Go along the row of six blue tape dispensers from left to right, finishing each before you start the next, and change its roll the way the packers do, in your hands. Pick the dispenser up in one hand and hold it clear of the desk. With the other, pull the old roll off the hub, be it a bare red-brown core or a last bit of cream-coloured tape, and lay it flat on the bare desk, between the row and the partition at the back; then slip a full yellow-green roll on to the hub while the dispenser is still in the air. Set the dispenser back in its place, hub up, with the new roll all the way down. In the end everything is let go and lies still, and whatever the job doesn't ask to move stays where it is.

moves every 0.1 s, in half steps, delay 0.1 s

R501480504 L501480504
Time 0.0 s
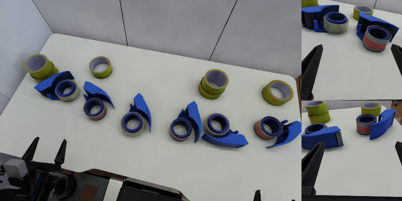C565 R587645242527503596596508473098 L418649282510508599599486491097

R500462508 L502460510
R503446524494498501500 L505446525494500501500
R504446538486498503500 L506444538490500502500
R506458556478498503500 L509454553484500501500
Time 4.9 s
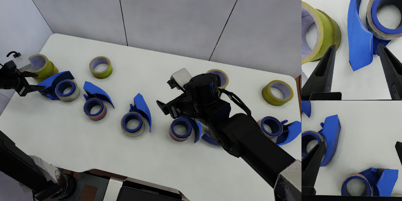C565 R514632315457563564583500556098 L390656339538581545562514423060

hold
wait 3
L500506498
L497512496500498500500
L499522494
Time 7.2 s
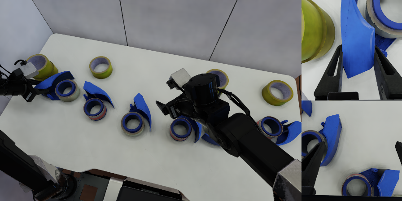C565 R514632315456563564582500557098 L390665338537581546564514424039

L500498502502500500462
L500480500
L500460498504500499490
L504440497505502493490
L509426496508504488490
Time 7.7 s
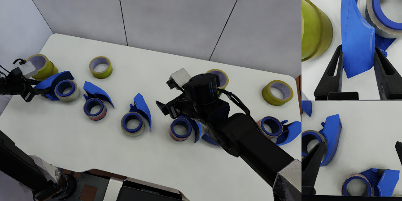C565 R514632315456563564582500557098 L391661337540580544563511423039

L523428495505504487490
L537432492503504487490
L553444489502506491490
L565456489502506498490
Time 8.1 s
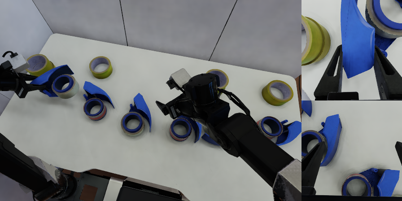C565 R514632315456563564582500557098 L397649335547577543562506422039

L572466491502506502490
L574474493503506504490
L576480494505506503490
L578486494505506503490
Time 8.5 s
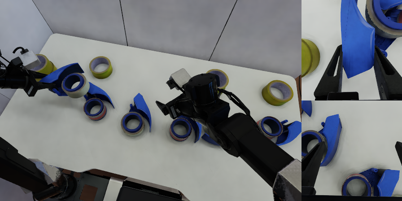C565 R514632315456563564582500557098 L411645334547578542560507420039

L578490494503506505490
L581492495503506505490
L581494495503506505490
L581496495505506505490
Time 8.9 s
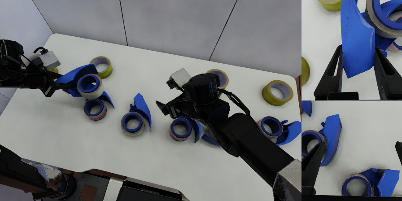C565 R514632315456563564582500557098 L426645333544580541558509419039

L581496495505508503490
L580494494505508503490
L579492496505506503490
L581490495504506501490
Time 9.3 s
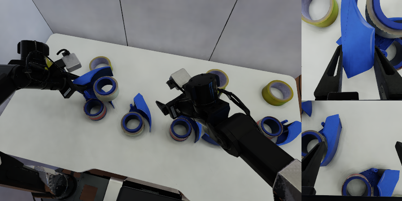C565 R514632315456563564582500557098 L440645332542581541556512418039

L581492497504508501490
L581492497502508500490
L582492499502506500490
L582490499504506499490
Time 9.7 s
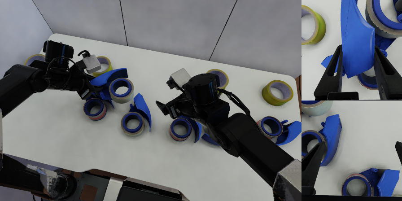C565 R514632315456563564582500557098 L455645331543582539554512416039

L583492497504508499490
L583490497504506497490
L583492497504506497490
L577492498506506499490
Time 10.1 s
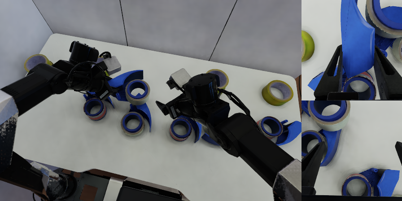C565 R514632315456563564582500557098 L470645330543582538551513415039

L551492500504504497490
R493508506 L545492499502504498490
R486514511 L541492500
R482516514 L542494497
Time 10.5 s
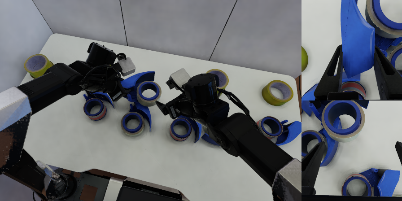C565 R513634316456564563582500557098 L479645329543582538550513414039

R484514511 L532494497
R486512509500502502500 L521492502504502497490
R486512509 L515490503
R487512507 L511490504
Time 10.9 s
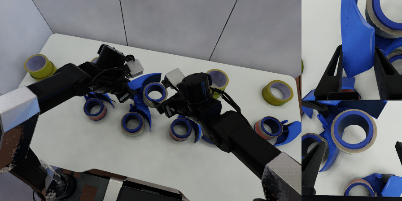C565 R510635317455563563582501557098 L482646328544582537548513414039

R487512507 L513490503
R489512506 L511490504
R489512508 L511492504
R491508506 L509490504
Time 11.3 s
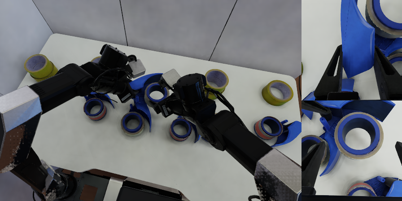C565 R508638318455563563582501557098 L484646328544582537548513413039

R495504505 L507490503
R496500503 L505490503
R498496502 L505490503
R500496502 L505490503
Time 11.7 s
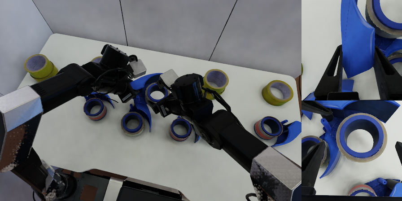C565 R507639318455564563582501557098 L484646328544582537548514413039

L505490503
L503494504
L502494502
L500496502
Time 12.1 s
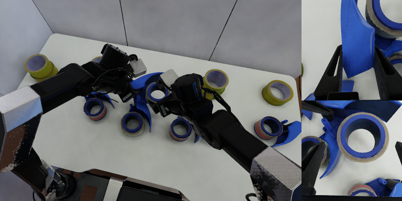C565 R507639319456564563582501557098 L485645329545581538548514414039

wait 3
R506506501
R514512499
R516526499
R516532499
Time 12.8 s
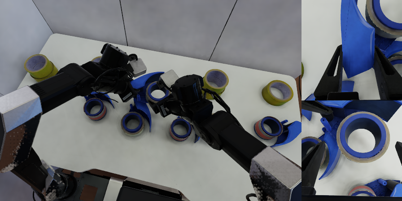C565 R508641319456563564583501557098 L485645329545581538549514414039

R510540500
R506550501
R500540508
R497530515
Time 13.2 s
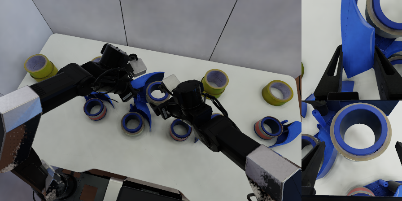C565 R508646319456562565583500556098 L485645329545581538549514414039

R488520521
R482516522
R482514522
R486514519
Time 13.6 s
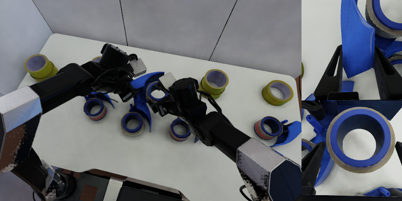C565 R506648324456562565583500556098 L485645329545581538549514414039

R490512512
R495510505
R498510500
R500506498
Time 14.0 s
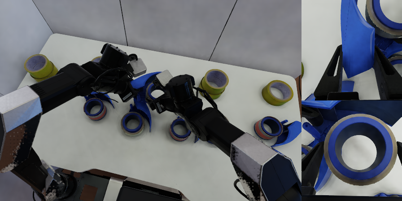C565 R505649325456563564583500556098 L485645329545581538549514414039

R500504498
R500504498
R500504498500498498460
R500504498500500498460
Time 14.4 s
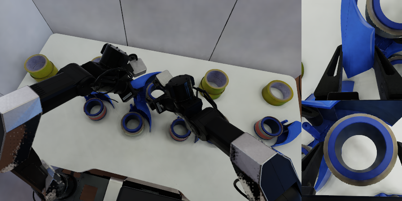C565 R505649325456563564583500556094 L485645329545581538549514414039

R500502498500500498460
R500502498500498498460
R500502498500500500460
R500480498
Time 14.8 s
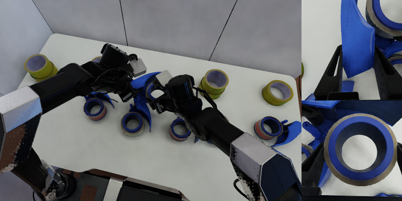C565 R505649325456563564582500557090 L485645329545581538549514414039

R500456498
R500434500
R496416503
R499408506507498505490 L495510503
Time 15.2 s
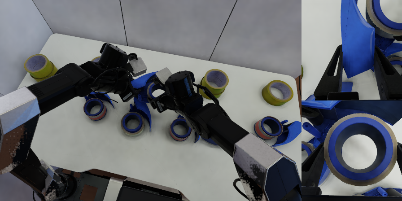C565 R506645325460568562583498556090 L486642328548579539548513413039

R500400508508498509490 L492518502497500507490
R521406512511500512490 L490522502496498509490
R550426516512504510490 L492522500493498508490
R580474520504508501490 L504500497
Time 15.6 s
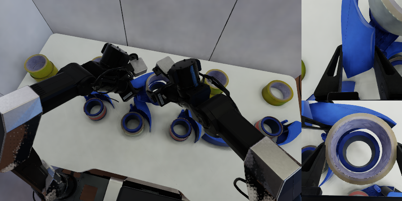C565 R508631325456564563582500557089 L484647329542583537548514414039

R586494523500508502490 L506484499503502493490
R587502525502508502490 L506486499
R589504524502510500490 L502492498
R586504523502510500490
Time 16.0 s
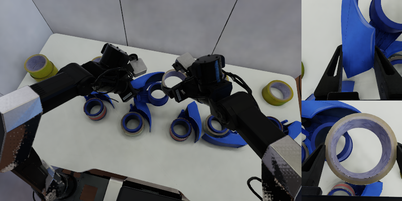C565 R522634329459565563584500555089 L485644329545581538548514414039

R584506521502508500490
R586510521502508500490
R586512523502510500490
R586514523502510500490
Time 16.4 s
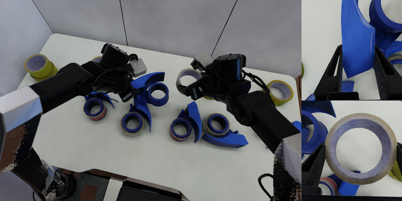C565 R535637332461566565585499552089 L485645329545581538548514413039

R586516521500508500490
R588514521500508502490
R588512521500510502490
R590508520499510504490
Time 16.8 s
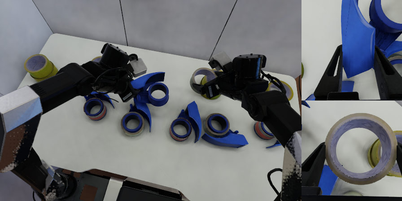C565 R549640335462566565587500550089 L485644329545581538548514413039

R590504520499508506490
R592502520500510508490
R592500520500510510490
R592500520500510510490
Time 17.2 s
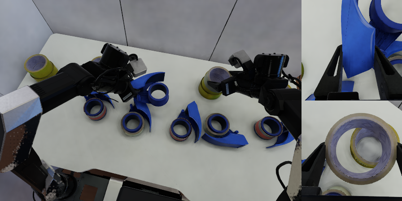C565 R562641337460564565588506548089 L485644329545581538548514413039

R594502519500510510490
R592508520500510510490
R592514520500510508490
R588524522501510506490
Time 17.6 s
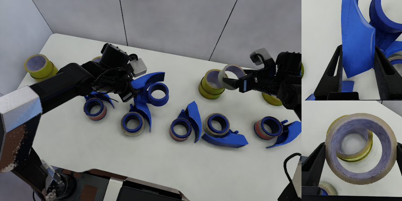C565 R576642340458562566589512544089 L485644329545581538548514413039

R585530523503508504490
R576544521504508497490
R570554520503508493490
R556566515502506491490
